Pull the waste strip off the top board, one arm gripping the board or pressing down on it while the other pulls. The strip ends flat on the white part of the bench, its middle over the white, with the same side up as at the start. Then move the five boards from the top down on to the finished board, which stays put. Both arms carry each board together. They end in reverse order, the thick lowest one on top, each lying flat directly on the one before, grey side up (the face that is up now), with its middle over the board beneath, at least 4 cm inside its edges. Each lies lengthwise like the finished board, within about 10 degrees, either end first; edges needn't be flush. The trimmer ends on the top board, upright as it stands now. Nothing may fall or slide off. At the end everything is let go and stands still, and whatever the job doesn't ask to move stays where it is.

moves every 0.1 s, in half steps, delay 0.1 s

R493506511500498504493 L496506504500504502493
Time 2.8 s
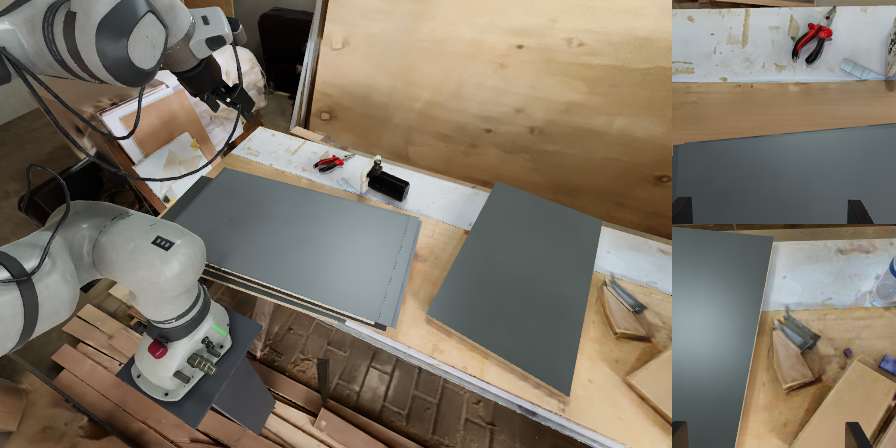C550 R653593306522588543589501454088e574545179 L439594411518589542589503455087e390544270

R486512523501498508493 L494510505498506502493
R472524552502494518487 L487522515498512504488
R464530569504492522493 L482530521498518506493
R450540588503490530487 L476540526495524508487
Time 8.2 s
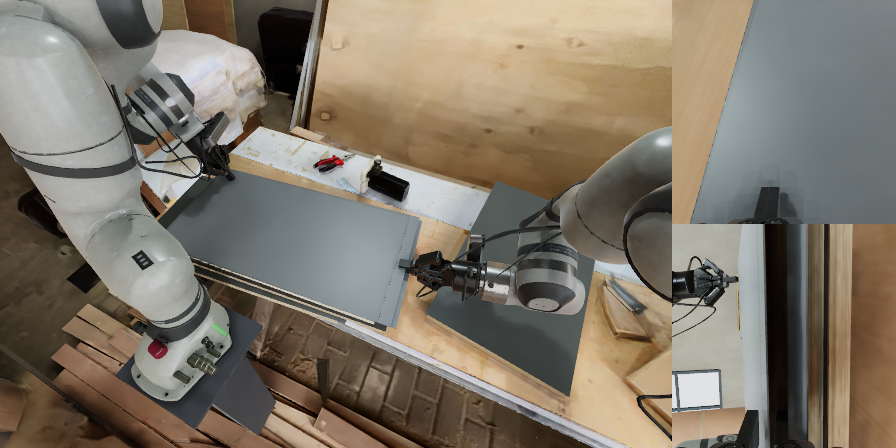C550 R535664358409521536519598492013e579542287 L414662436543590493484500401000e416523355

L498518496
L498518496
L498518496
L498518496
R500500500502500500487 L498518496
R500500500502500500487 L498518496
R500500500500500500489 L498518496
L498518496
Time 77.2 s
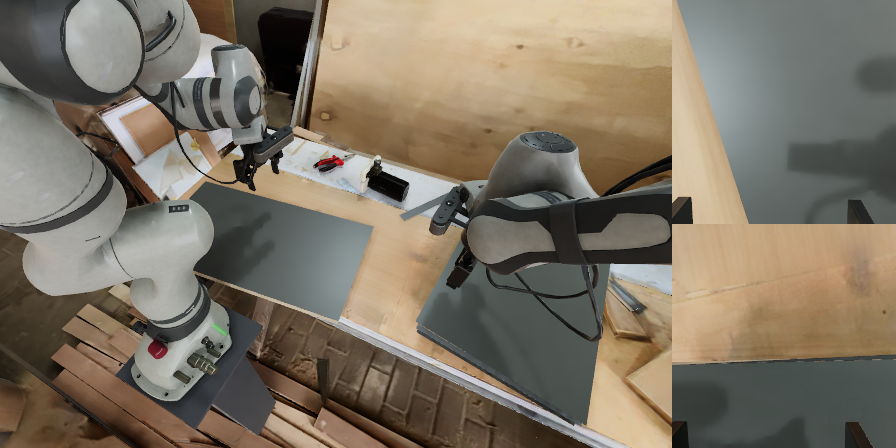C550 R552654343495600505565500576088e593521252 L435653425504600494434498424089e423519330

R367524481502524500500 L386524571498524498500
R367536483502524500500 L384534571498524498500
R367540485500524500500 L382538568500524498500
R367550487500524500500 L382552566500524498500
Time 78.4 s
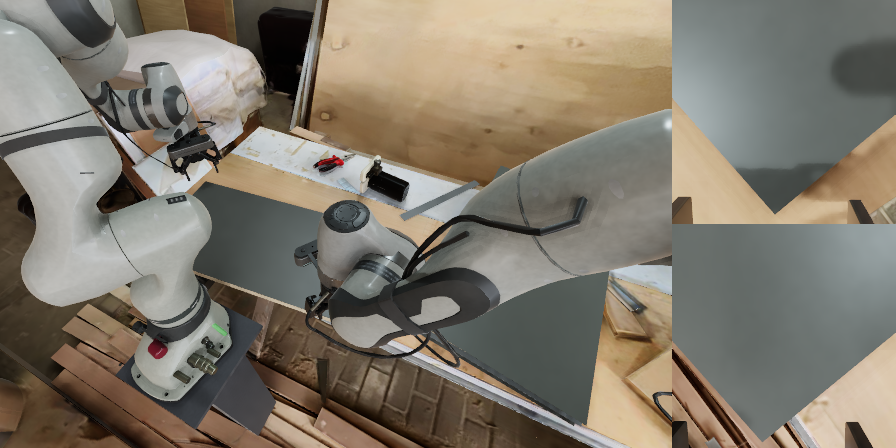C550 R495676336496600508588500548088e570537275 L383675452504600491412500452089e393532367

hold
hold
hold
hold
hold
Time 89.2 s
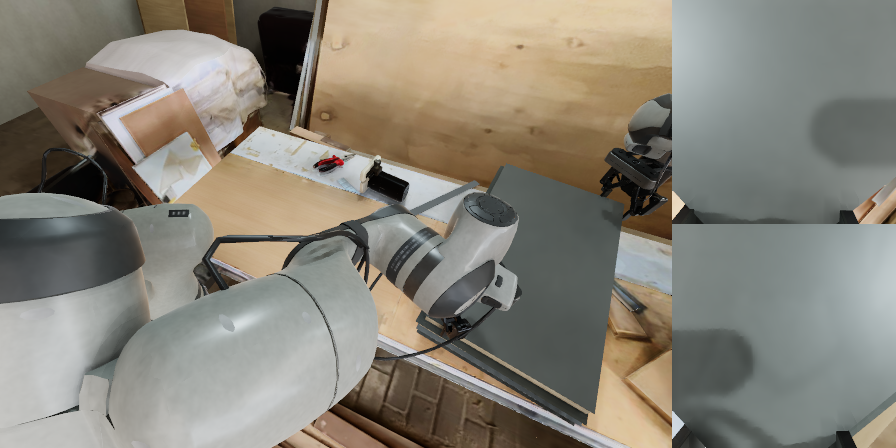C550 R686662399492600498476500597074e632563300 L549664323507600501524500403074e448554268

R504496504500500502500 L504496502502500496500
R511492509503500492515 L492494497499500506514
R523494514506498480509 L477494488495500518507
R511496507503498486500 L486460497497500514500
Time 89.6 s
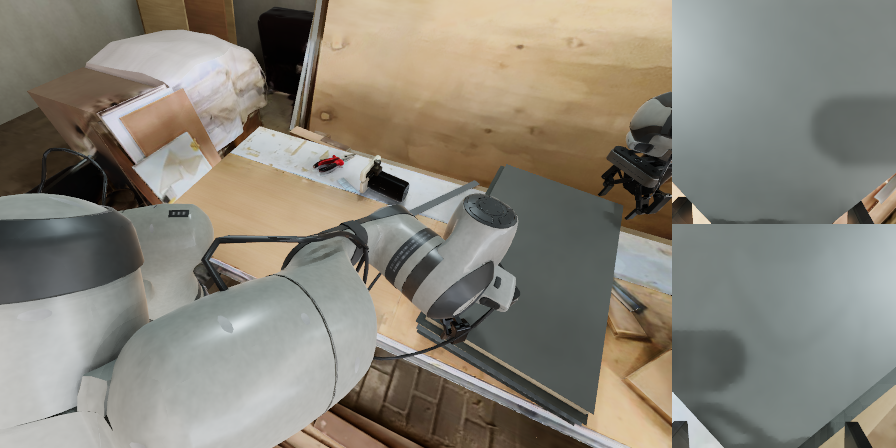C550 R689660401498600500476500597088e632563300 L546664323501600500524500403088e448553268

R500486502 L503432508
R504456498 L503432530500506498500
R502446498 L502452552500512500500
R495444492500504500500 L504464593498516500500
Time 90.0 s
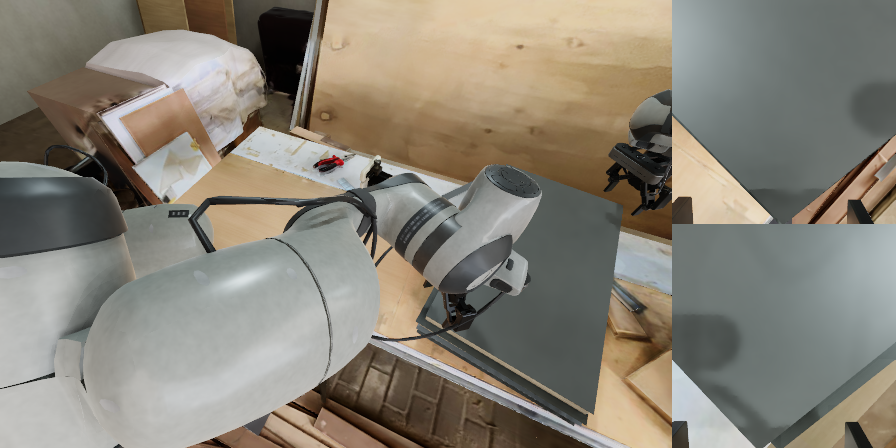C550 R689652401499600500477500597088e630558298 L547652332499600501518501402088e450549274

R496450482498506500500 L507460611498518500500
R497456464498510500500 L508466623498522500500
R496460455500514500500 L506480623500524500500
R494462447502516498500 L504494625500524498500
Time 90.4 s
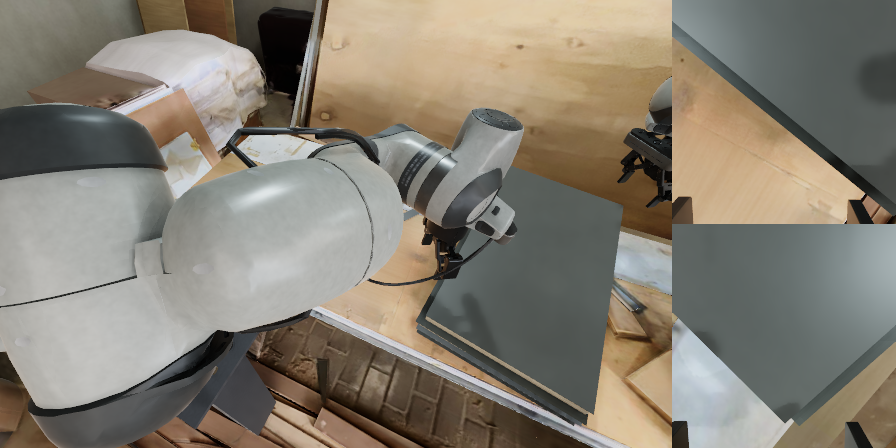C550 R688642393499600500486500599088e628550292 L547647358499600500501500400088e459547285

R494464449502516498500 L503498629500524498500
R494466449500516500500 L499498626500522498500
R496466450500516500500 L497496626500522500500
R496464450500516500500 L494496624500524500500
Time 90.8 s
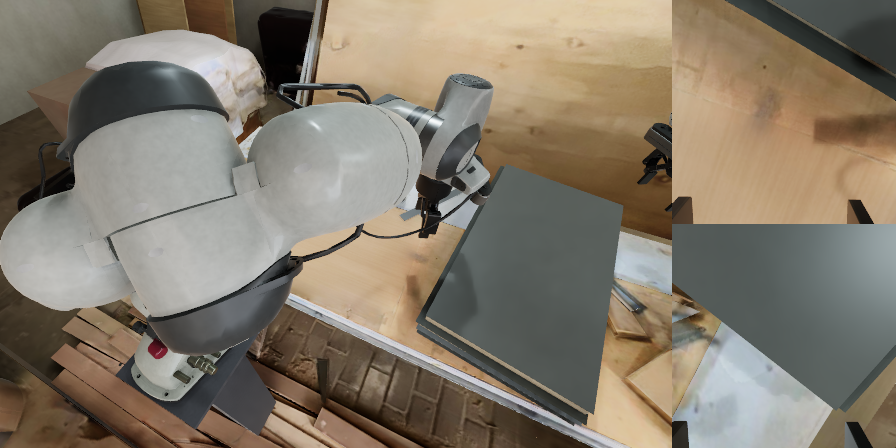C550 R688635383499600500497500600088e625540285 L546647383499600501486500401088e467547298

R494462447500516498500 L490496624498524498500
R496466453500514498500 L486496625498524498500
R496470457500514500500 L482498625500524498500
R498482474500510500500 L480500623500522500500
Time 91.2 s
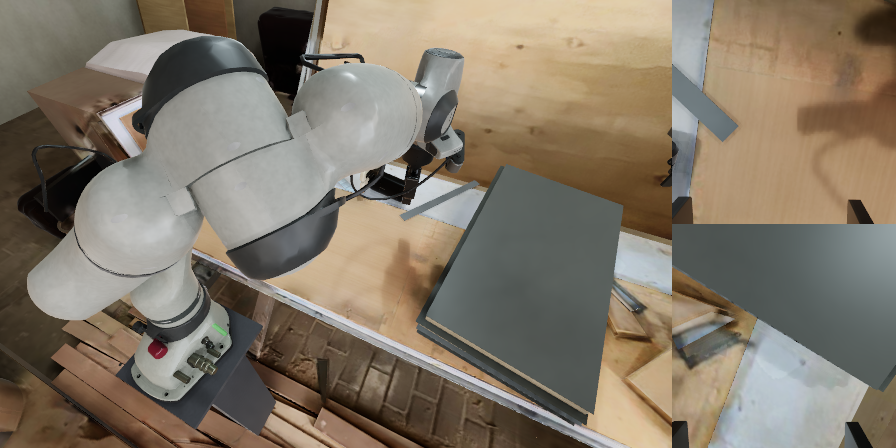C550 R687626373500600500509500600088e622533277 L540647413500600500467500406088e475549316

R497490486 L476504624500522500500
L473508626500524500500
L473510626500524500500
L477514610500520500500
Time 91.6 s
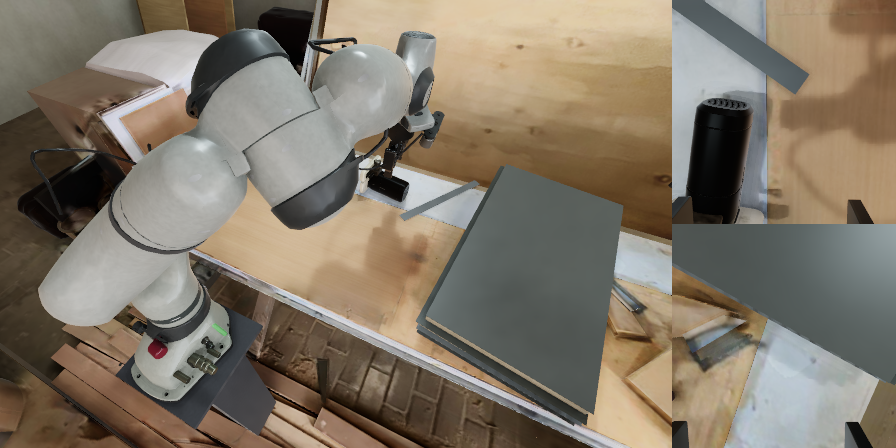C550 R687626371500600499510501599088e621532275 L534649436499600500453499412088e479553332

L480514599500518498500
L488510567500514498500
L494504546500508498500
L504500518
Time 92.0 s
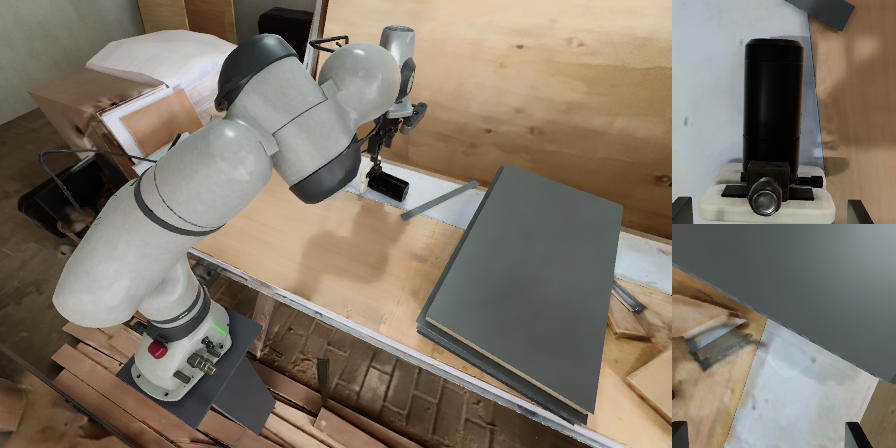C550 R687626371500600499510501599088e621532275 L529652452499600499444499417088e480558344

L505498506
L506496501
L506494501
L504494500
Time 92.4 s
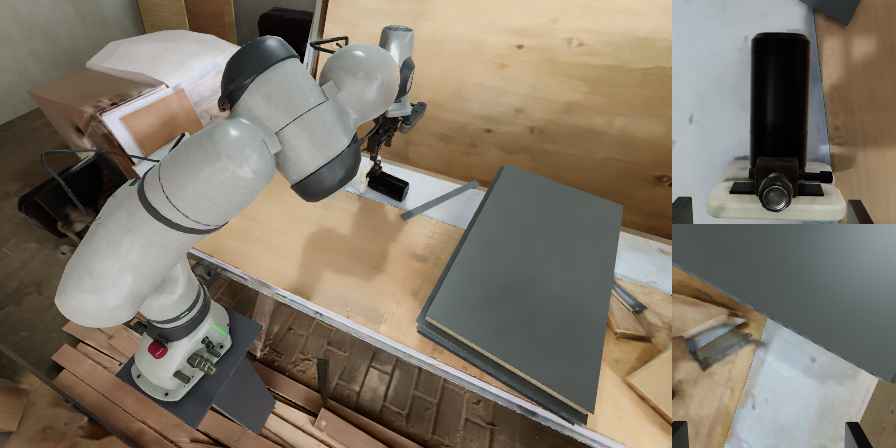C550 R687626371500600499510501599088e621532275 L530652453500600499444499417088e480559346

hold
hold
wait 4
L511516493
L519530486
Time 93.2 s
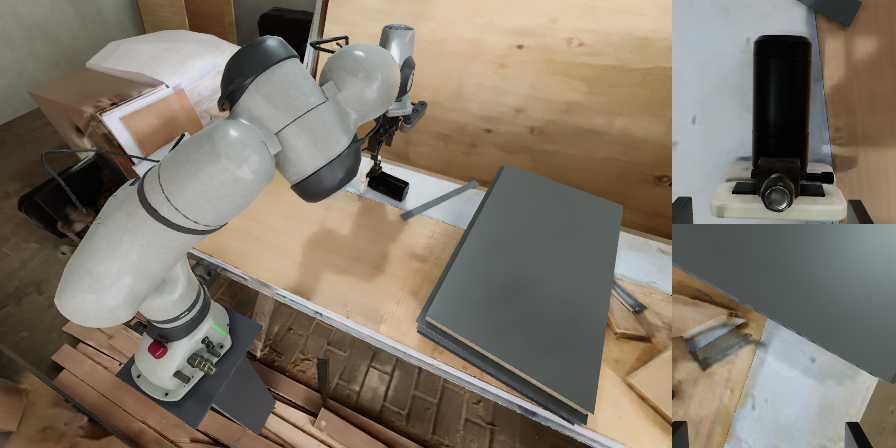C550 R687626372500600500510500599088e621532275 L530652452500600499444500417088e481560345

L532554477
L538566473
L528566480502500500494
L515560491502500500494
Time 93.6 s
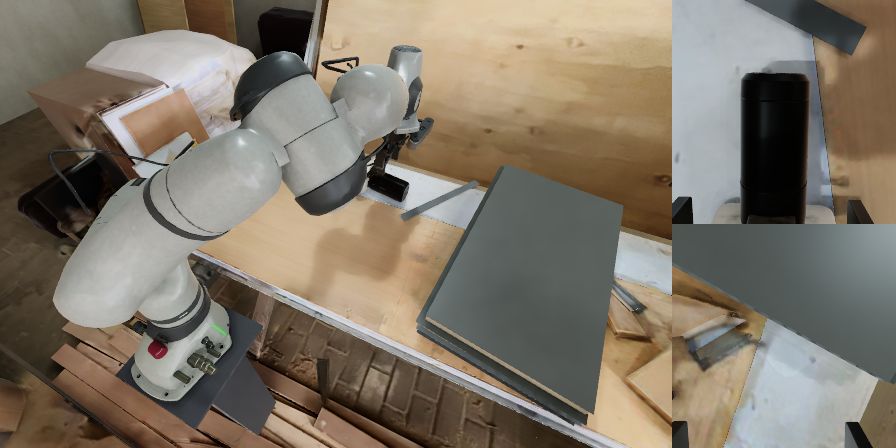C550 R687626372500600500510500599088e621532275 L537665446500600500444500417086e484564343

L504554500500500500491
L504554502500502500495
L504542504500500500460
L504530502500500500460
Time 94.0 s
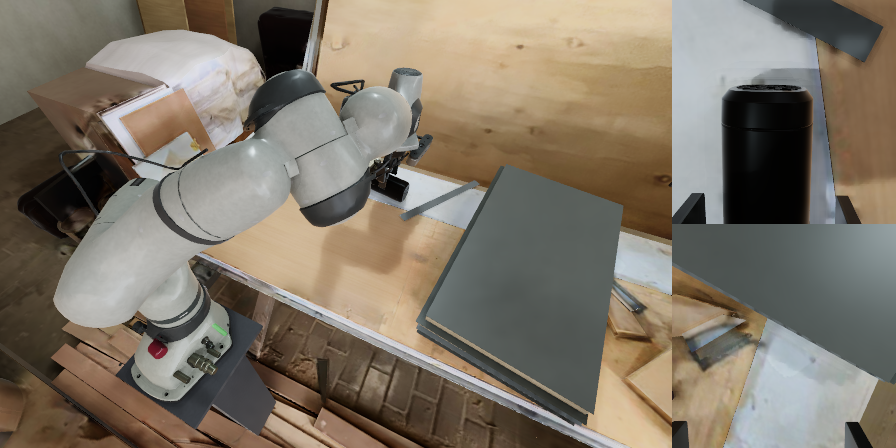C550 R687626372500600500510500599088e621532275 L537676446499600500444500417073e486569343

L502510502500500500460
L502504504500500500460
L500502500498500500460
L498502500498500500460
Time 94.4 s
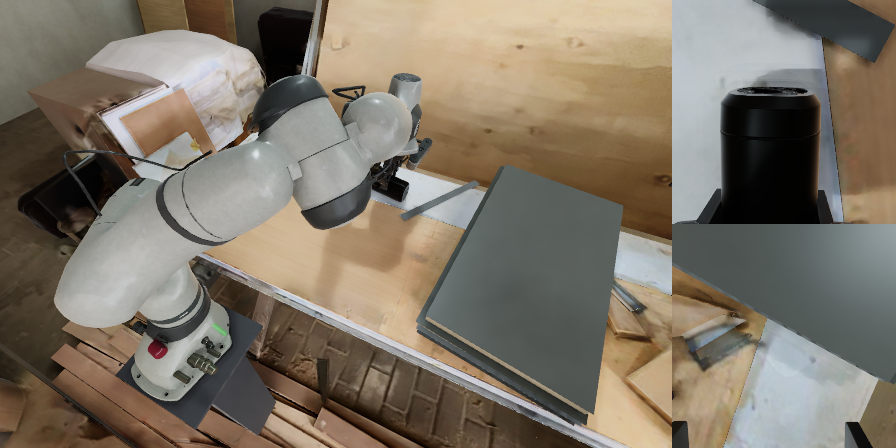C550 R687626372500600500510500599088e621532275 L538677446500600501444500417052e486570344

L498496500498500500460
L498488500500500500460
L498466500
L500442500
